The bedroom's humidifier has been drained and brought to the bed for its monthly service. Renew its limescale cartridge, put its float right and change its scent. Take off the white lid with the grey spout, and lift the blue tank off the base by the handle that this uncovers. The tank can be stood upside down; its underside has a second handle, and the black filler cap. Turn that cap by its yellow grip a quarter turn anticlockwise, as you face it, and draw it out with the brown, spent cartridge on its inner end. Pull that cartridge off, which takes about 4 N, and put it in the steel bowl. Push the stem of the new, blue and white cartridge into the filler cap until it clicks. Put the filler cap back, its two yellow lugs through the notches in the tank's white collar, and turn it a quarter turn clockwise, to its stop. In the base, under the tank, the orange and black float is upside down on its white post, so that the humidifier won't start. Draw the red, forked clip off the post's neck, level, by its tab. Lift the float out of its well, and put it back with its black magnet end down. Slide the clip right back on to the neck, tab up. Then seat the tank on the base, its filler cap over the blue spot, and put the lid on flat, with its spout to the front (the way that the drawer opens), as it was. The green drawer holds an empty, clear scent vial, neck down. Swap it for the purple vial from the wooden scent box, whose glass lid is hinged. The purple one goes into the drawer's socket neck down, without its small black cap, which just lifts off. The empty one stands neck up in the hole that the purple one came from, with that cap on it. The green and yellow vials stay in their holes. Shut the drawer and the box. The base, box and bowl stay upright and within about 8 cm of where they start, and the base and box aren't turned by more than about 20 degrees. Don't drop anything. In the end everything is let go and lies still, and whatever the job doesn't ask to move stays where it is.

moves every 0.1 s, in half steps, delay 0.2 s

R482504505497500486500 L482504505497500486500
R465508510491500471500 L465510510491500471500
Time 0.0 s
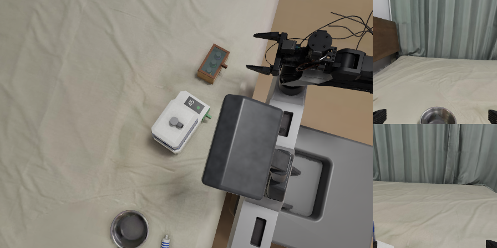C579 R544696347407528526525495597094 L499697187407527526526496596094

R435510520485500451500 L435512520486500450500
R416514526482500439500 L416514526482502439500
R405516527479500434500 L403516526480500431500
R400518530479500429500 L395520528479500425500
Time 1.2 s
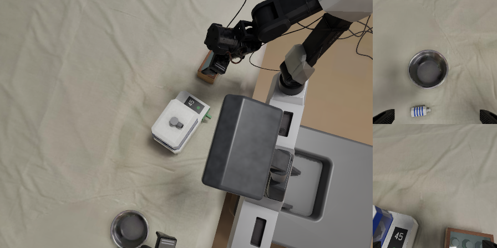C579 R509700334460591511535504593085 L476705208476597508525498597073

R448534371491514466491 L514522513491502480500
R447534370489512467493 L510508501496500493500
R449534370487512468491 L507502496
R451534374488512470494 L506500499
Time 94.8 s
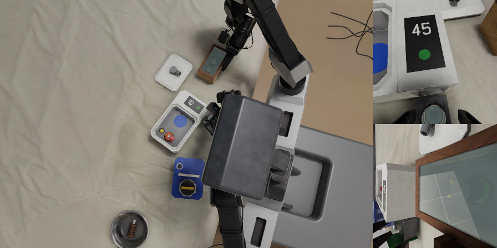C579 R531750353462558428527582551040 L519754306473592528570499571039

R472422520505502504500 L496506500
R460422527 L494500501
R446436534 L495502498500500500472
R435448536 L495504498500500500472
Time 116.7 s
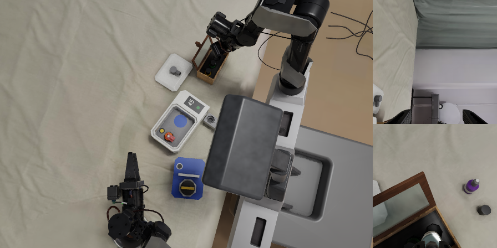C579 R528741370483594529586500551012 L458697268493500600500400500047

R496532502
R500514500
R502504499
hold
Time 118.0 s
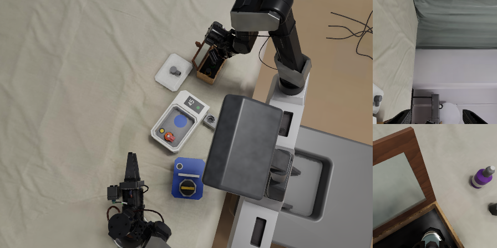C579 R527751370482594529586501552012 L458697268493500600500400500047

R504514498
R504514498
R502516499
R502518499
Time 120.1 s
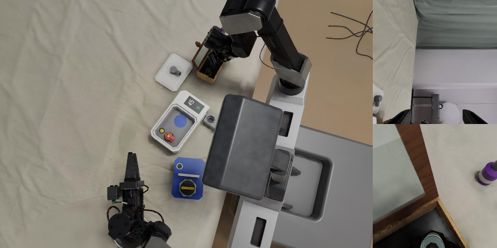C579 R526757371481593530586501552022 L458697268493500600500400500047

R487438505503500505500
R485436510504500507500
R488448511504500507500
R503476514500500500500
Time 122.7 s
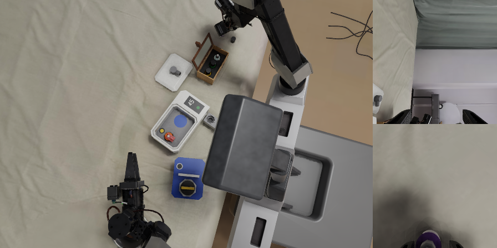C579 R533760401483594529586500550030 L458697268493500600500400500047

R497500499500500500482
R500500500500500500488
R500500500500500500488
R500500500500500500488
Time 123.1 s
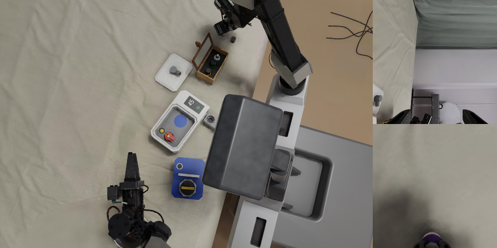C579 R533759401483594530586500551012 L458697268493500600500400500047

R496476502
R496454505504500503490
R488402511501496513490
R485366515493492520490
R476346502485490527490
R465348483479486532490
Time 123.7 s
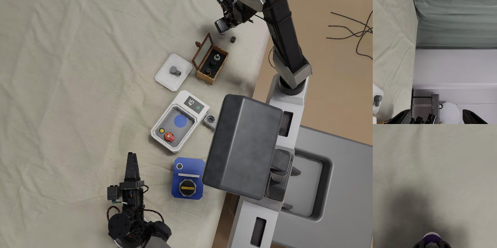C579 R532747399478595522585507553012 L458697268493500600500400500047

R453378439470482533490
R443404413466482530490
R434436384463480527490
R427456371464480526490
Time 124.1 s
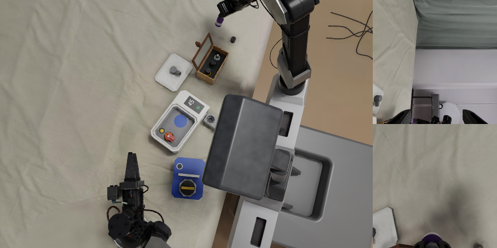C579 R524723388457590498574537556012 L458697268493500600500400500047

R426468365465480524490
R428474364470480524490
R425472368471480525490
R428472364469478526490
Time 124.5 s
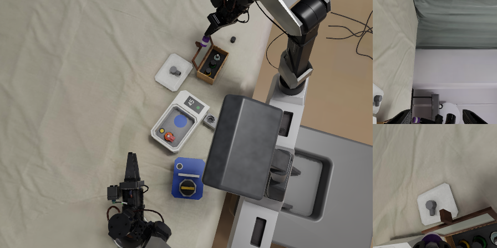C579 R509716365444578473561561550012 L458697268493500600500400500047

R427472367469478526490
R429474368470478524490
R429476368470480524490
R429480370470480524490
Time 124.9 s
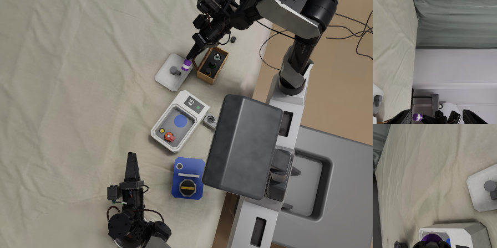C579 R494710341435559452543581541012 L458697268493500600500400500047

R430484369470480524490
R427484371469482522490
R427486371470482521490
R425484372471482523490
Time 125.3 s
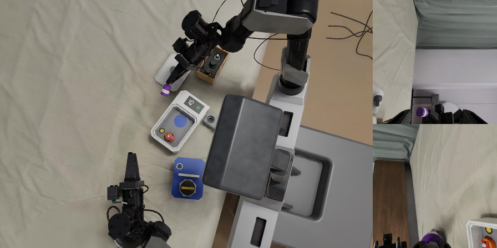C579 R479704317433535435524594525012 L458697268493500600500400500047

R423482373470484524490
R425484377470484524490
R445488409478488519490
R463494441486494512490
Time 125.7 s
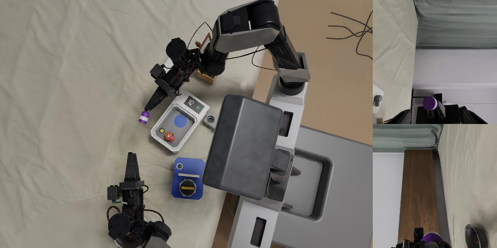C579 R463697294436508424505600506012 L458697268493500600500400500047

R481494474492498507490
R492496489
hold
hold
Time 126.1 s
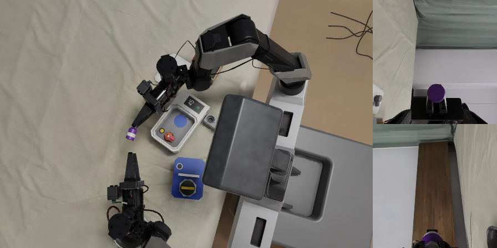C579 R458697287437500422500600500012 L458697268493500600500400500047

hold
hold
hold
hold
hold
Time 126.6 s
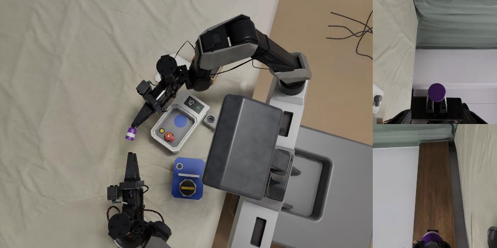C579 R458697287437500422500600500012 L458697268493500600500400500047

hold
L490500524501502502500
L479498546
L483500557
L495506557
L505506547
L513506536
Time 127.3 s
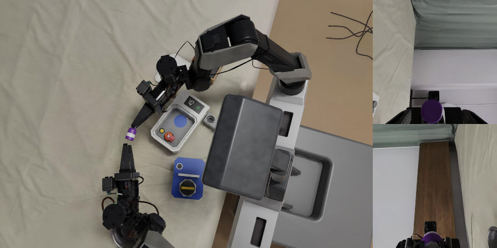C579 R458697287437500422500600500012 L455695277493499600501400499047

L510506518
L504506507
L498506501
L500506500
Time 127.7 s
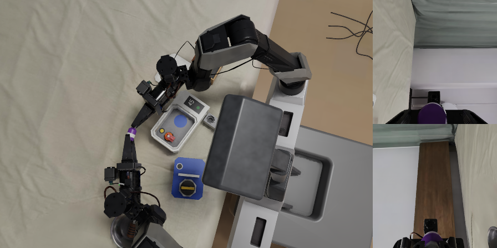C579 R458697287437500422500600500012 L456695281494499600500400499047

L501504502499498498463
L499504503499500498463
L499502503500500500476
L501502502500500500488
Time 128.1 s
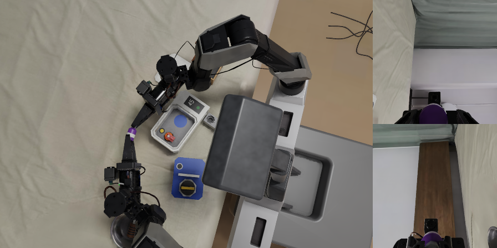C579 R458696287437499422499600500012 L456696281493500600500400500023

L503502501500500500488
L501502502500500500489
R503502501502500499518 L501500502
R503502501502500499518 L502502499
R501500502500500500515
hold
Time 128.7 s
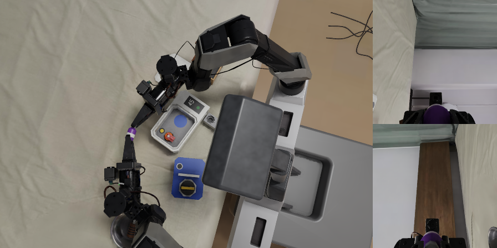C579 R458697287437500422500600500026 L456696281493500600500400500023

R508500532502502499500 L493500479
R514502563 L487502459
R533510594513510491500 L488502461496498502490
R549518605524516482500 L493498474
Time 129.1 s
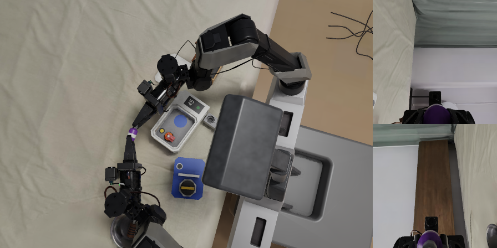C579 R460697291438501421501600500029 L456697279495500600500400500023

R571530605532518475500 L515500494492502507490
R581540602534518475500 L531508503487506509490
R585550601533518473500 L568518520471510518490
R582552603534520475500 L601526534460514527490
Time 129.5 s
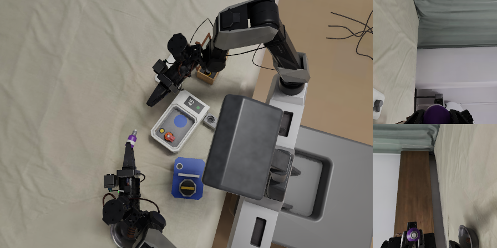C579 R473705309433526430517597519029 L457699276495506600504400506023

R580552604534520475505 L628532542453520530490
R581556602535520472500 L633538543449522532490
R584558602535520472500 L636546544447522532490
R585558601533520473500 L637546546448522533490
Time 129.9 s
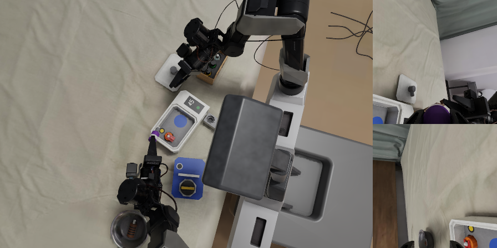C579 R489717328434554447538584539033 L477710282499540592527412538023

R587560600534522470500 L638548547448522533490
R587562600534522470500 L639554549446522534490
R590562597532520471500 L639562549445522533490
R592564598531520469500 L641566548445522533490
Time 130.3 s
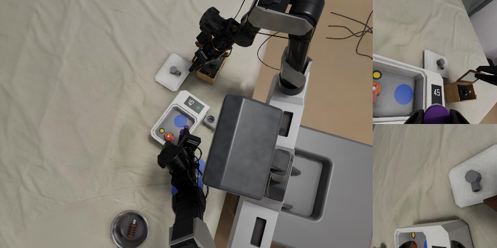C579 R505729347442576470557564551033 L500719290493571570551442564023

R594566597532520467500 L637568546445520533490
R596568596532520467500 L634572545445520533490
R596568591530520467505 L603562530454516525490
R598568590528520468505 L574554514464512518490
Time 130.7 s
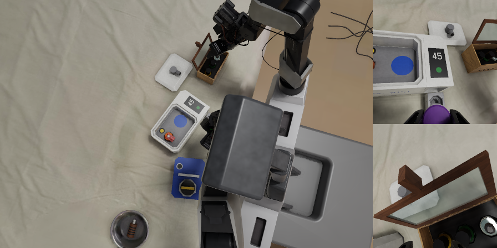C579 R522741366457590496573538557033 L522730298479589541567482572023

R596566587528520468500 L529536495478504510490
R596566584527520469500 L501516490490500503490
R568550565522512479500 L491504487
R543532549517508486500 L492498493
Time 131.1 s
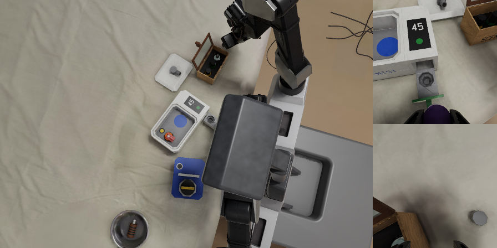C579 R539753384476595522584510553037 L532737299474592528572499570023

R520516523510504492500 L492496498
R509506509 L492498498
R504502500 L492498498
L492498498
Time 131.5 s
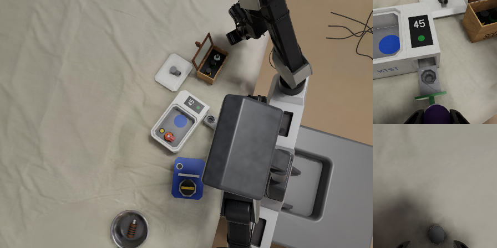C579 R544757390482594530586500551037 L532737298474593527572500570023

L495498498
hold
hold
hold
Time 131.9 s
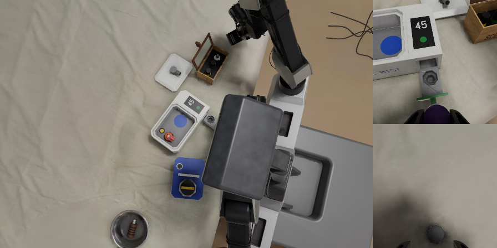C579 R544757390482594530586500551037 L531737298474593527571500570023

hold
R502530508497500499500 L476504515
R503560514 L453506530503498501490
R507574505494500497500 L438510541
R508570493494500497500 L439516538
R501536497497500499500 L464522522
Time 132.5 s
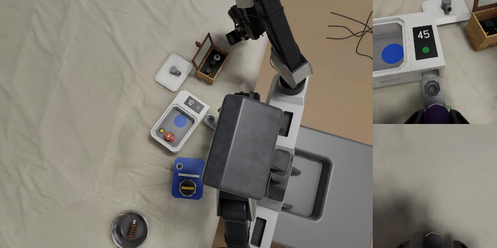C579 R545764392483594530586500550037 L524736303473592528570499571023

R497510499501500502500 L484528509497500499490
L499542498495502498490
L504554498
R499500498499500498470 L502558499
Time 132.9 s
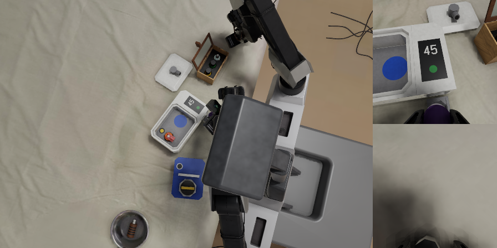C579 R544768393482594530586500550037 L518740306473592527570499572023

R499502498499500498470 L503556501
R496500497500498500482 L504534503
R496500500501498502489 L504516500
R497500499500500500489 L504506500
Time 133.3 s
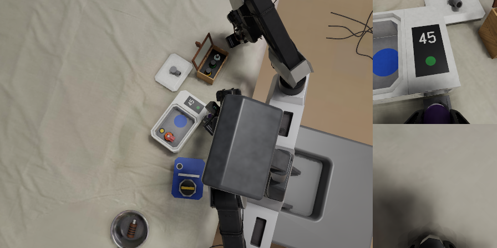C579 R545768393483594530587500550019 L518748306473593526570500572023

R500500500500500500489 L502502504
hold
hold
hold
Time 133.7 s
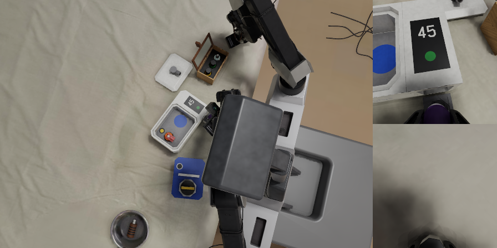C579 R544768393483594530586500550019 L518749306473593526570500571023

hold
hold
L503506501503502501490
L503512501
L503516496
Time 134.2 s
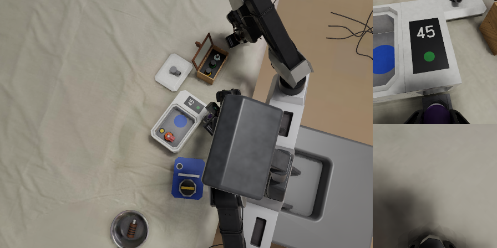C579 R544768393483594530586500550019 L518749307473592528570499571023

L500516500
L500514500
L501518497
L501518497
